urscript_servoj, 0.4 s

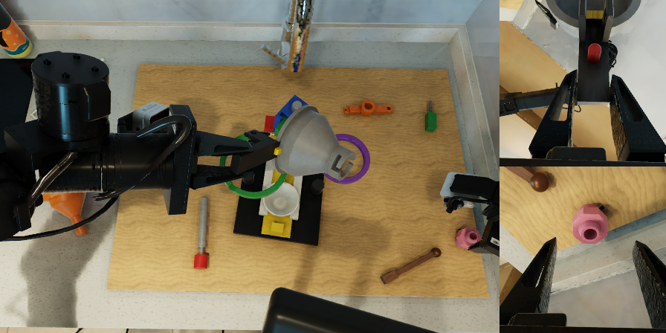R joints 11 116 -114 63 -4 -65, 417 -266 80, 0 -1 -100, 97 -25 0, 59. L joints -26 74 -63 -1 -34 -96, 345 112 306, 39 -86 -33, 63 -1 77, 23. Camera 194 62 706, 34 10 -93, 27 -96 0
servoj([0.1938, 2.0298, -1.9916, 1.0985, -0.0692, -1.1423]) # right
rq_move(93) # right
servoj([-0.4535, 1.2909, -1.1030, -0.0131, -0.5917, -1.6764]) # left
rq_move(192) # left

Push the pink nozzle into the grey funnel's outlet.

servoj([0.1925, 2.0298, -1.9538, 1.0622, -0.0671, -1.1471]) # right
rq_move(92) # right
rq_move(233) # left
